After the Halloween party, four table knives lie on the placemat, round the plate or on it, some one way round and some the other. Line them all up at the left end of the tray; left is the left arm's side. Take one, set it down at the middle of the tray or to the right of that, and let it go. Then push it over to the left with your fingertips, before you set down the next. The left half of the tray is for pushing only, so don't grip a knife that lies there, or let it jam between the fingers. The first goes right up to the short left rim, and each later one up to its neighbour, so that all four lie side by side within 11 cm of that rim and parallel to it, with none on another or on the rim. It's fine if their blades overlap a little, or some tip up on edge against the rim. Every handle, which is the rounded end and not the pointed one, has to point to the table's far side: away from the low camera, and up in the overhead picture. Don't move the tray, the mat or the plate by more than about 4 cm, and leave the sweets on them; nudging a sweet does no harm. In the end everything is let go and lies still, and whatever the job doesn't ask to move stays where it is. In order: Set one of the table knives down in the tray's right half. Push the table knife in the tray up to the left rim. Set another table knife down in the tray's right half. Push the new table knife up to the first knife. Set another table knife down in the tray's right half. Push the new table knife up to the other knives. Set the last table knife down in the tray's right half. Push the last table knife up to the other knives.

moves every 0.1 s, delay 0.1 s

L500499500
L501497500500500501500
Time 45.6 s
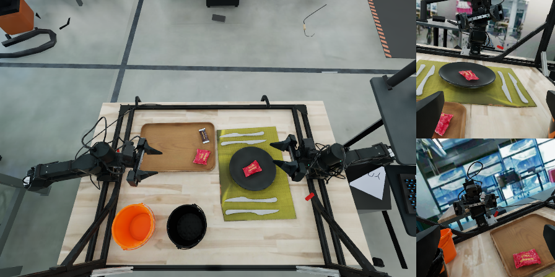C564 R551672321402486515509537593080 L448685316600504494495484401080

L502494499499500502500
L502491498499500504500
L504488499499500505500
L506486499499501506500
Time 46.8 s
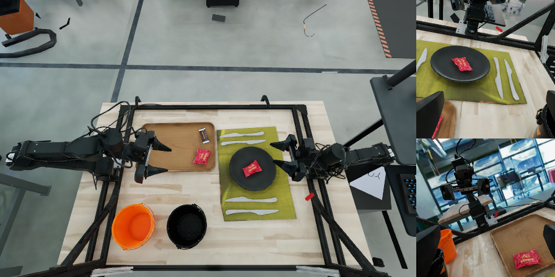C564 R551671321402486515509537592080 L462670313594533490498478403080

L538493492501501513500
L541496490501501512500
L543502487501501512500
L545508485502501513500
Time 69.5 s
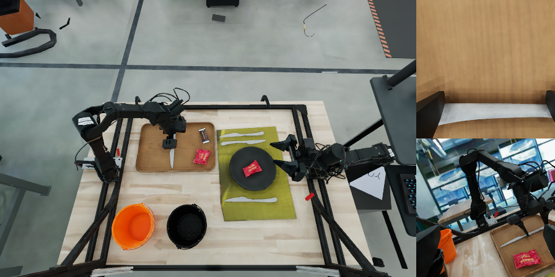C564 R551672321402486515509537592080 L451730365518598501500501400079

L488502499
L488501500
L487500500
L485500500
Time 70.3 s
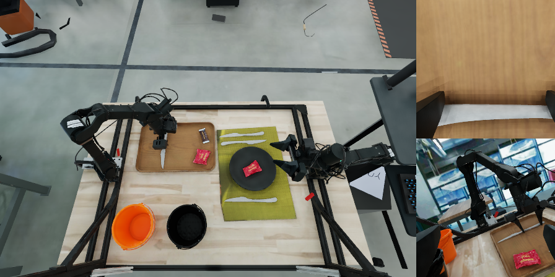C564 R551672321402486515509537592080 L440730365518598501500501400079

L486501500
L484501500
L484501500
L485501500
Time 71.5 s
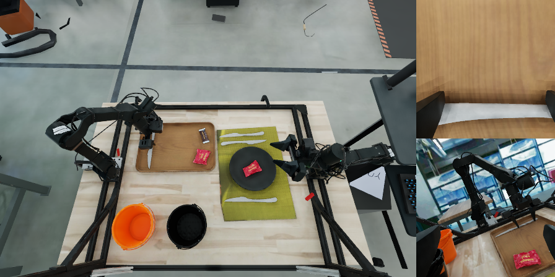C564 R551671321402486515509537592080 L425730364518598501500501400079

L487501499
L486501500
L487500500
L488500499
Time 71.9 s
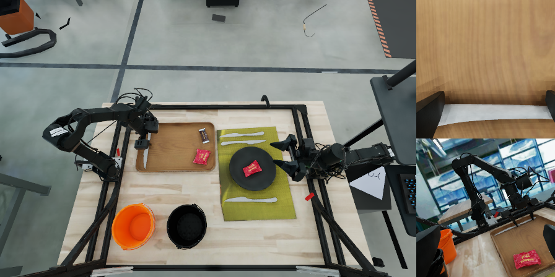C564 R551671321402486515509537592080 L420730364518598501500501400079

L490501500
L491501500
L494501499
L495500499500500501500
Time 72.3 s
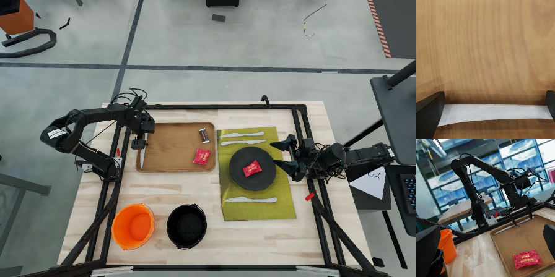C564 R551671321402486515509537592080 L416730364518598501500501400079

L495500499
L495501499
L496501500
L499498499
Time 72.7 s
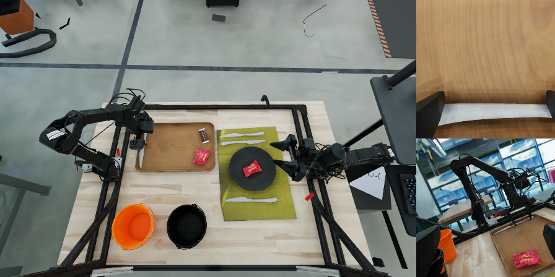C564 R551671321402486515509537592080 L415730364519598501499501400079

L502494500
L504491500
L506488500
L505489499
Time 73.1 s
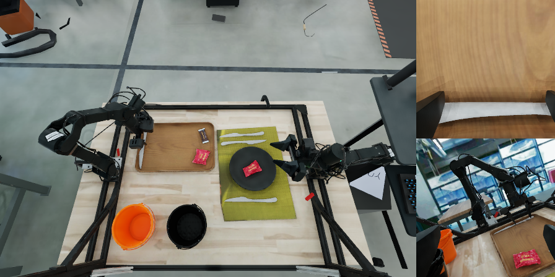C564 R551671321402486515509537592080 L416727364518598501499501400079

L503494500
hold
hold
hold
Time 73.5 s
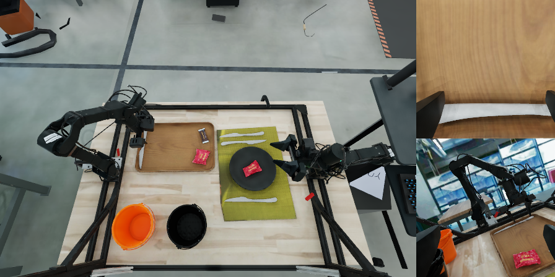C564 R551671321402486515509537592080 L417725364518598501499501400079

L502499502
L511496508501499499500
L524492515502499498500
L538489522503499496500
L550487525503499495500
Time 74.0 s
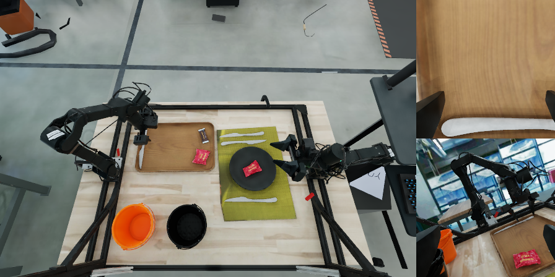C564 R551671321402486515509537592080 L423723368519598503500503400079

L562486525503499494500
L574486522503499493500
L583487516502499491500
L590488508501499490500
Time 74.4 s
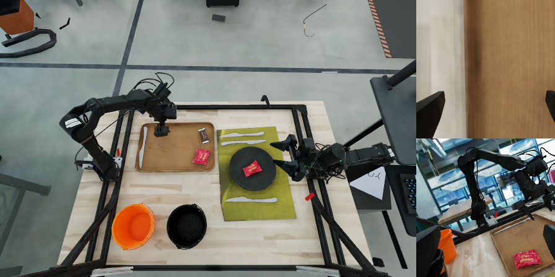C564 R551671321402486515509537592080 L454718379529595508502508400079

L593490498500499490500
L595492488499500489500
L591494479498500489500
L585496471497500490500
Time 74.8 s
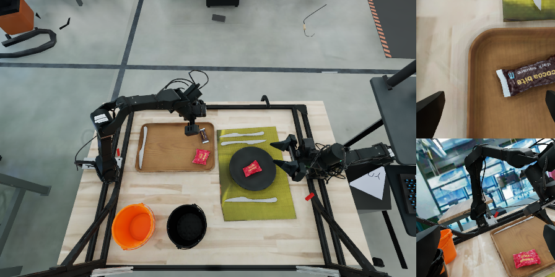C564 R551671321402486515509537592080 L487716377540591508504508400079

L576499466497500491500
L564500466497500492500
L551500468496500493500
L536501475497500495500
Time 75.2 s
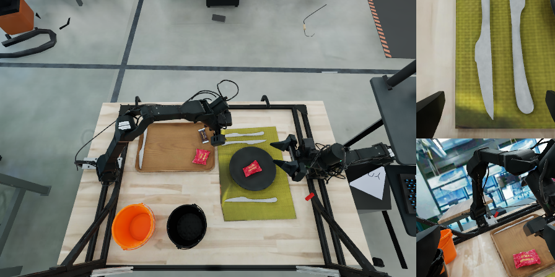C564 R551671321402486515509537592080 L516716363551586505504503400079

L521500485498500497500
L509500494
hold
hold
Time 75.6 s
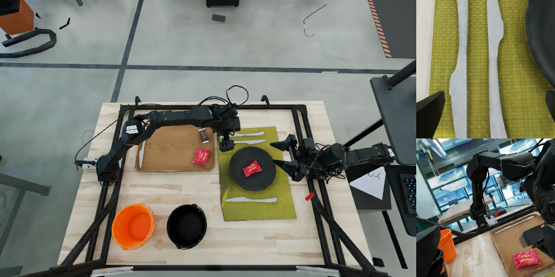C564 R551671321402486515509537592080 L523717358554584503504501400079

hold
hold
L503505499500500500460
L507509499500500500460
L508510500500499500460
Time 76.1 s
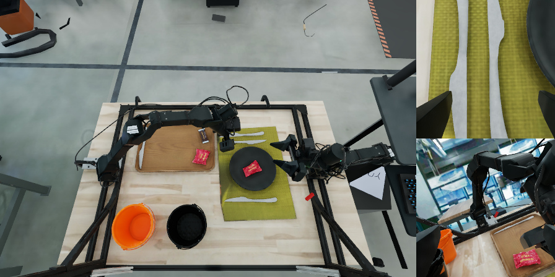C564 R551671321402486515509537592080 L524719358554584503504500400048

L507508501500499500478
L507507500500499500490
L505506500
L503506501
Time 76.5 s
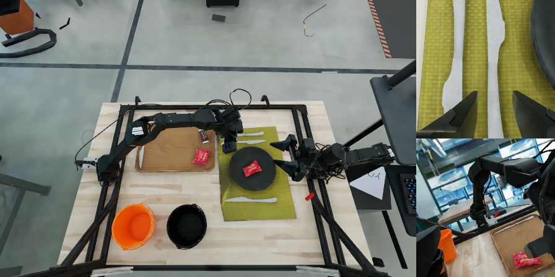C564 R551671321402486515509537592080 L527722358553585503505500400026

L502507502
L502507501
L501507500
L501506501
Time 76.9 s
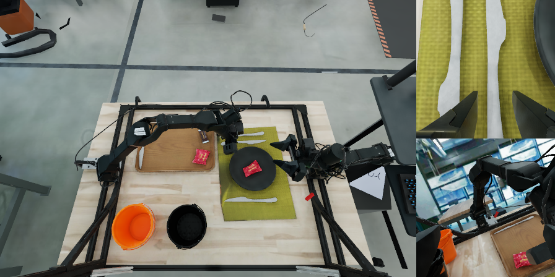C564 R551671321402486515509537592080 L528724358553585503505500400026

L501505501
L501505500
L501504500
L501505501
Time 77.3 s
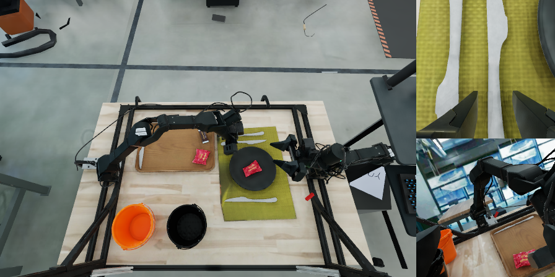C564 R551671321402486515509537592080 L528726358553584503505500400026

L501506501
L501505501
L501504501
L501504502
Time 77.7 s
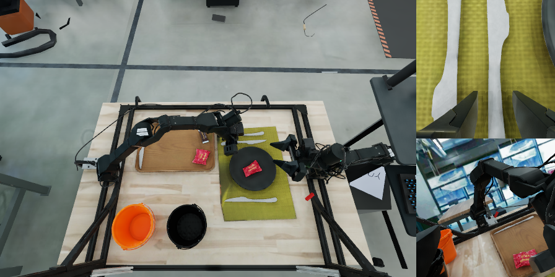C564 R551671321402486515509537592080 L528728358553584503505500400026

L501505500
L501504500
L500503500
hold
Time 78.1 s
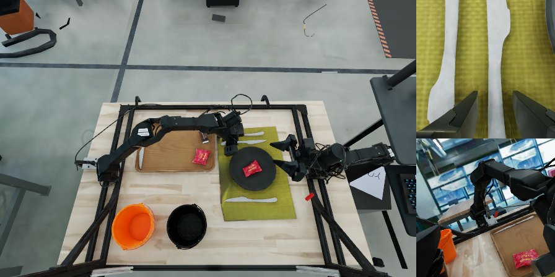C564 R551672321402486515509537592080 L529730358553585503505500400026

hold
hold
hold
hold
hold
hold
hold
L501498500
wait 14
L500500500500500499474
L501499500500500499474
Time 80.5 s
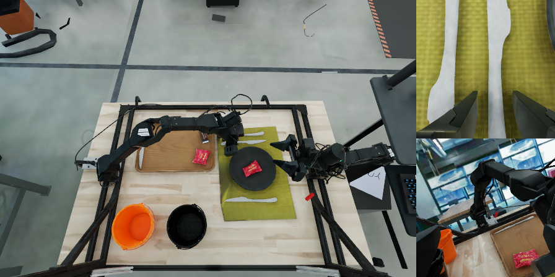C564 R551671321402486515509537592080 L529730358553584503506500400020

L500501501500500500486
L500500500500500500489
L500499500500500500489
L500499501500500500489
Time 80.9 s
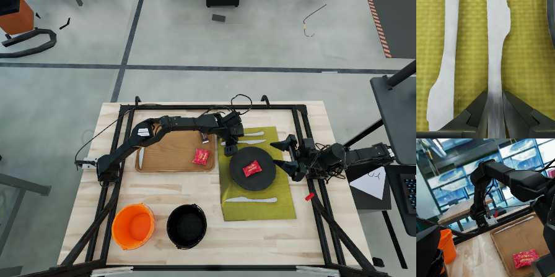C564 R551671321402486515509537592080 L529730358554584503506500400011

L500493500
L499489501
L500483501
L500483501
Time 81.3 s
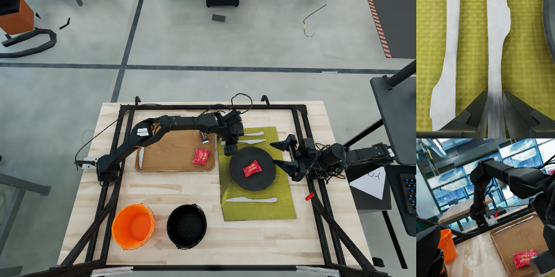C564 R551672321402486515509537592080 L529728358553585503506500400011

L500483500
L500489501
L500495500
hold
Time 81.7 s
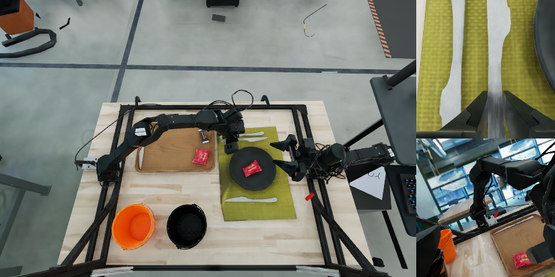C564 R551672321402486515509537592080 L529723358553584503506500400011

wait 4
L498499501501501500490
L493497502502503502490
L485494504504507505490
L477490506505512507490
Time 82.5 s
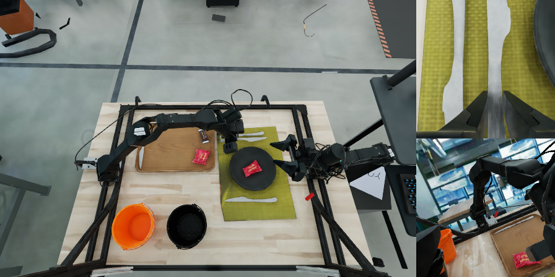C564 R551672321402486515509537592080 L527722358552585503503502400011

L469488506505515508490
L464485506505517509490
L459483505505520509490
L456481502505522509490
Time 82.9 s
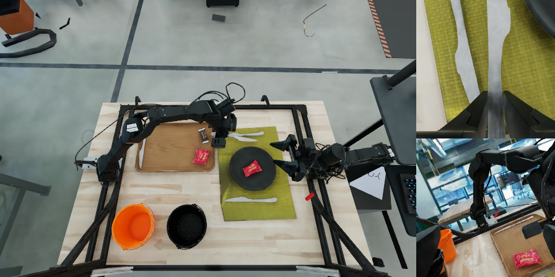C564 R551672321402486515509537592080 L514716361542591498481507402011

L454481500504522509490
L454481499502521509490
L456480497501521507490
L459481496500520506490
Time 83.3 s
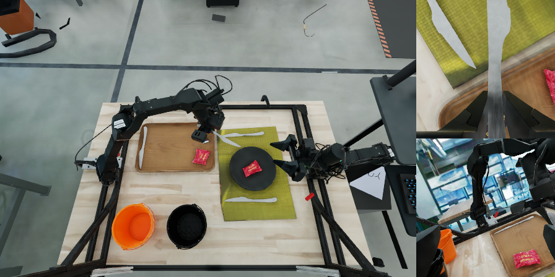C564 R551671321402486515509537592080 L496708361530595490451506413011

L463484495499518505490
L469486494499515503490
L478489495499511502490
L486494497499506502490
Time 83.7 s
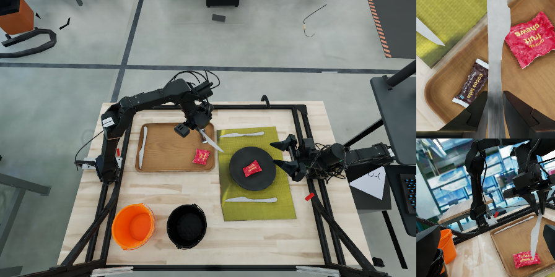C564 R551671321402486515509537592080 L483701359522596483432502426011

L495497499
hold
hold
hold
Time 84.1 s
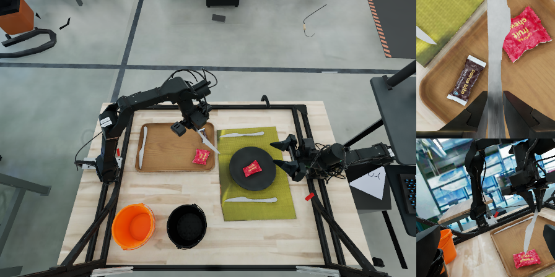C564 R551671321402486515509537592080 L481699359520596481429501429011

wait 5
L499502500500501500490
L496506501499504501490
L493511502499509501490
L490516504498513501490
L487520504497516502490
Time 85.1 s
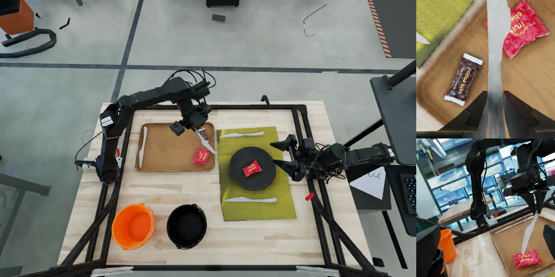C564 R551671321402486515509537592080 L479702359518596478424500435011

L484523505496518502490
L482524504495520501490
L480524504494520500490
L480524503493521499490
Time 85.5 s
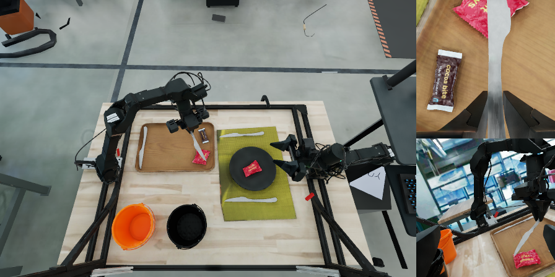C564 R551671321402486515509537592080 L472711361511594469410496456011

L480523502492520498490
L481521501492519496490
L482519500492518496490
L484515499493516495490
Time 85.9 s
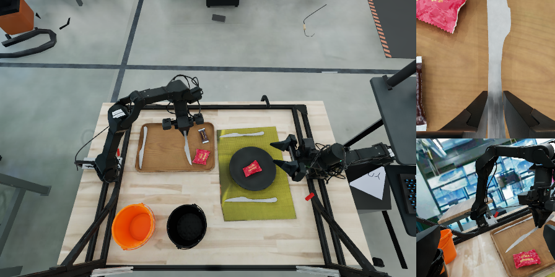C564 R551671321402486515509537592080 L465720362504590456402496482011

L486513499494512496490
L490509499495509497490
L494505499497505498490
L498502500
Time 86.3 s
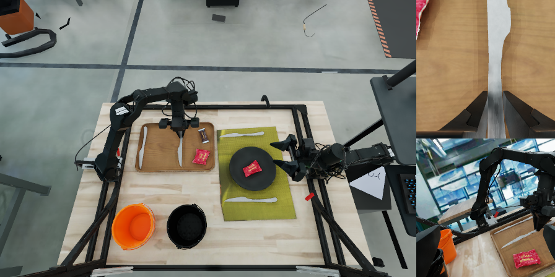C564 R551671321402486515509537592080 L459724361502586449400501498011

hold
hold
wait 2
L500502500
L500504500
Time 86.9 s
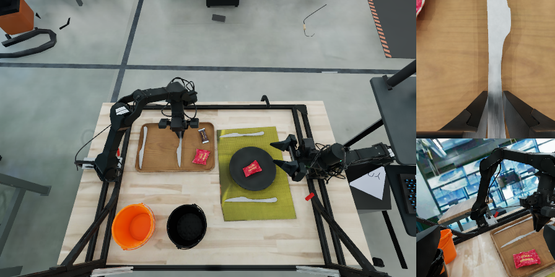C564 R551672321402486515509537592080 L459725361502585448400502499011

L500506500
L500506500
L500506500
L500505500
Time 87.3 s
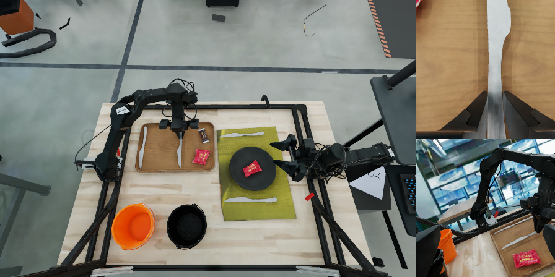C564 R551672321402486515509537592080 L459727361502586448400502499011

L500506500
L500505500
L500505499
L499506499
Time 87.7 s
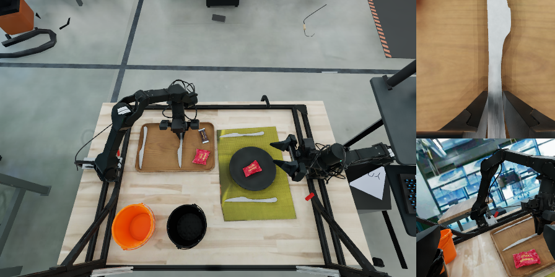C564 R551672321402486515509537592080 L459728361502586448400502499011

L499506499
L500504500
hold
hold
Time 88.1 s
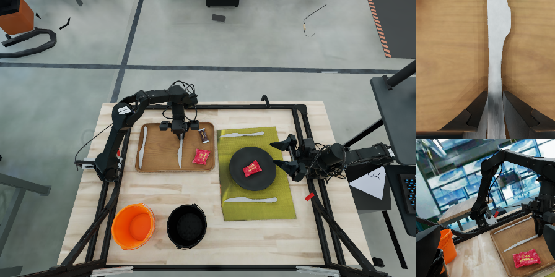C564 R551672321402486515509537592080 L459730361502585448400502499011

hold
hold
L500499500508500500540
L500496501516500500540
L500496501520499500540
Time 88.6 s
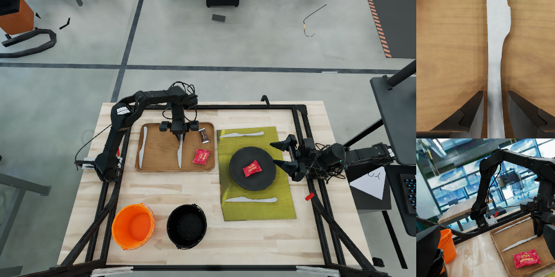C564 R551672321402486515509537592080 L459730361502589454400502500028

L500497502520499500540
L500496501520499500528
L501495501520499500515
L501496500520499500500
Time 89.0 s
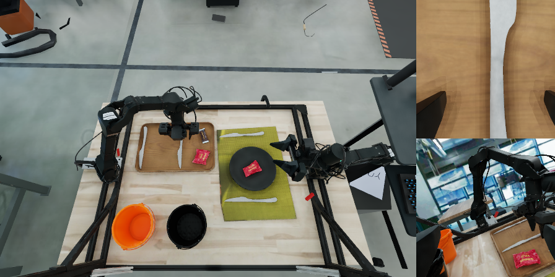C564 R551672321402486515509537592080 L460728362501599484400501499079

L501495500520500500500
L500497500511478501500
L499499501502455500500
L499500501498443498500
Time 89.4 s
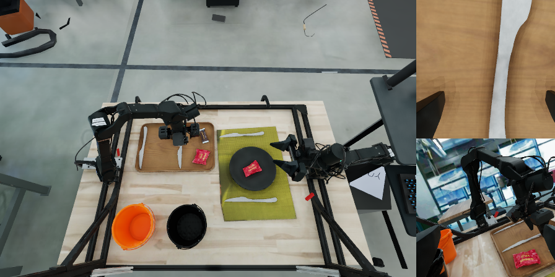C564 R551672321402486515509537592080 L460727362501600501402502481079

L500500500498444499500
L500500500498445499500
L500500500498445499500
L499500500498444499500
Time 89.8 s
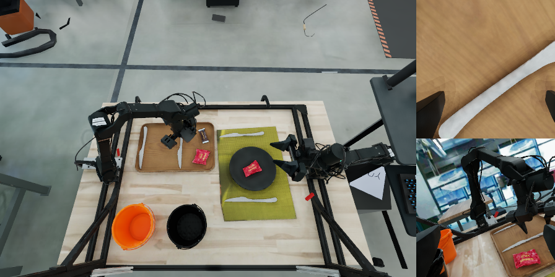C564 R551672321402486515509537592080 L460726362501600501444501417079

L499500500498445499500
L499501500499467499500
L500500500500489500500
hold
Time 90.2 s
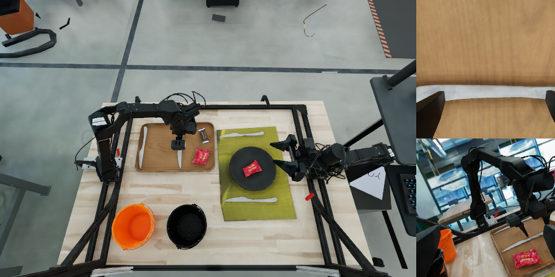C564 R551672321402486515509537592080 L460727362501600501501501400079

hold
hold
hold
L504501503500500495500
L509502506500500490500
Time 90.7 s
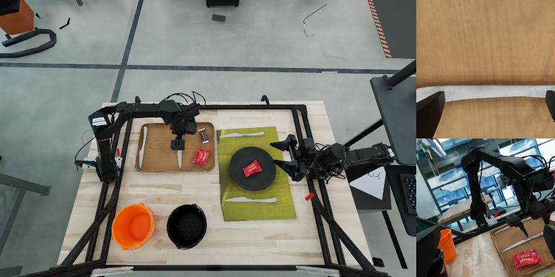C564 R551672321402486515509537592080 L460727362501600501499501400079

L511502508500500487500
L511501508500501487500
L507506504500501492500
L503511501
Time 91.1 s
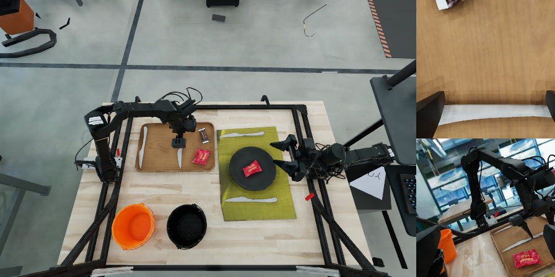C564 R551672321402486515509537592080 L464728365517599501500501400079

L494508499
L487504500
L485501500
L485500500
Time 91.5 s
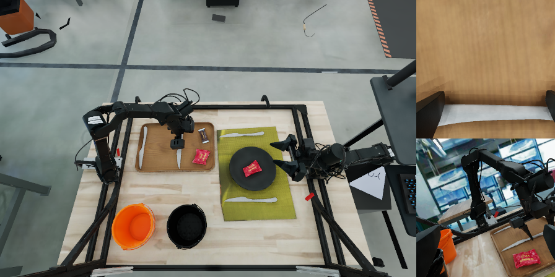C564 R551672321402486515509537592080 L461730365518598501500501400079

L485500500
L486500500
L486501499
L486500500
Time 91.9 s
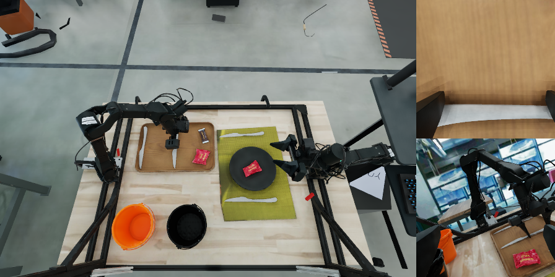C564 R551672321402486515509537592080 L455730365518598501500501400079

L485500500
L485500501
L485501499
L487501499
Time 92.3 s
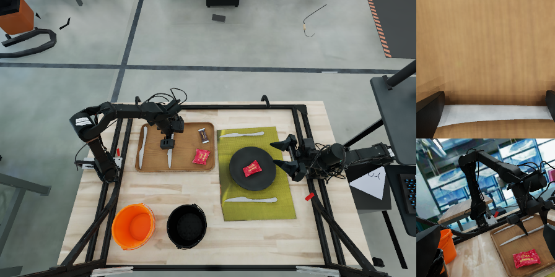C564 R551672321402486515509537592080 L449730365518598501500501400079

L487500499500500501500
L485500500
L485500500
L484501500
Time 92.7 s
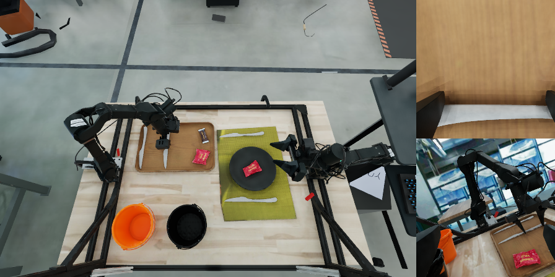C564 R551672321402486515509537592080 L444730365518598501500501400079

L485500500
L486500500
L487501500
L487500500
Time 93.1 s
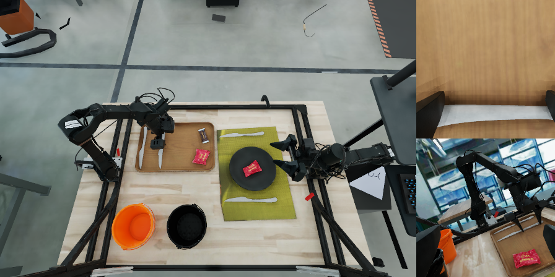C564 R551672321402486515509537592080 L438730365518598501500501400079

L485499500
L485500500
L485500500
L486500500
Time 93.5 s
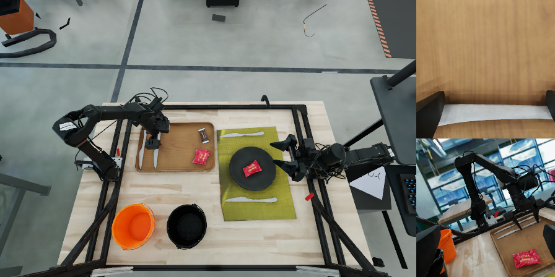C564 R551672321402486515509537592080 L432730364518598501500501400079

L487500500
L486500500
L486501499501500501500
L487500499
